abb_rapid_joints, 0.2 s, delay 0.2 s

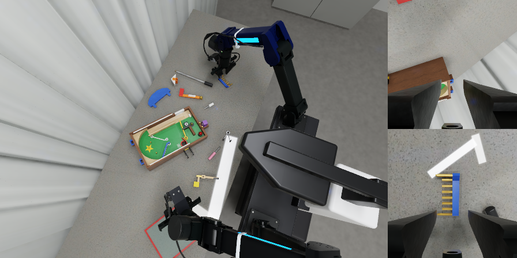R joints -24 136 99 -59 -1 5, 375 -402 51, -12 11 -99, 48 88 4, 48. L joints 13 79 41 -12 13 53, 353 293 203, 65 -7 -76, 55 73 40, 29. Camera 303 190 962, 11 -26 -96, -92 -39 0
T_ROB_R: MoveAbsJ [-24.3,135.5,99.0,-59.3,-1.4,4.6], vmax, fine, tool0;
T_ROB_R: g_MoveTo 47.7;
T_ROB_L: MoveAbsJ [12.8,79.0,41.3,-11.8,13.1,52.7], vmax, fine, tool0;
T_ROB_L: g_MoveTo 29.3;

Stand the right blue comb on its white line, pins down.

T_ROB_R: MoveAbsJ [-24.5,136.3,99.1,-59.5,-1.1,4.5], vmax, fine, tool0;
T_ROB_R: g_MoveTo 47.9;
T_ROB_L: MoveAbsJ [18.1,67.5,29.7,-2.3,14.3,45.8], vmax, fine, tool0;
